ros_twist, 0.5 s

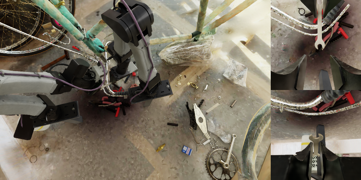R 137 -55 204, -13 31 -94, -94 -34 2, 14. L 111 34 259, 18 -51 -84, -94 -34 0, 47. Camera -179 -111 988, 29 -7 -96, -24 -97 0

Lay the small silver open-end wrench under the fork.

right_twist: {linear: {x: -0.001, y: -0.001, z: -0.001}, angular: {x: -0.01, y: 0.00, z: 0.00}}
right_gripper: {position: 0.000}
left_twist: {linear: {x: 0.001, y: -0.003, z: 0.001}, angular: {x: 0.01, y: 0.00, z: -0.01}}
left_gripper: {position: 0.046}
